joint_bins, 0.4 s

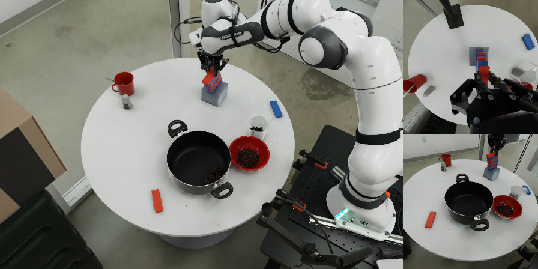R joints -27 43 11 -85 -11 127 -105, 675 -223 202, -1 0 -100, -100 -7 1, 29. Camera 170 679 1243, 30 -48 -82, -85 -53 1

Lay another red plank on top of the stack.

128 128 128 128 128 128 128 1
